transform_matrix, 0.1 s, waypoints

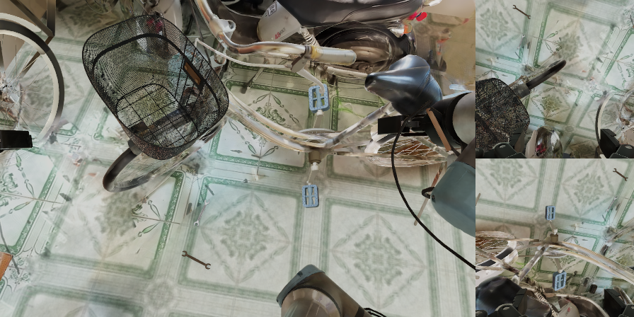R 375 -362 774, 47 6 -88, 2 100 7, 87. L 369 355 788, 49 -4 -87, -3 100 -6, 88. Camera 57 -24 1304, 45 -4 -89, -6 -100 2
right matrix: -0.883 0.016 0.470 0.375 0.048 0.997 0.056 -0.362 -0.467 0.072 -0.881 0.774; gripper: 0.087
left matrix: -0.869 -0.032 0.494 0.369 -0.057 0.998 -0.036 0.355 -0.491 -0.059 -0.869 0.788; gripper: 0.088

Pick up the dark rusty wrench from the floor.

right matrix: -0.913 0.075 0.401 0.394 0.292 0.807 0.513 -0.299 -0.285 0.585 -0.759 0.700
left matrix: -0.763 -0.374 0.527 0.393 -0.523 0.837 -0.163 0.302 -0.380 -0.399 -0.834 0.811
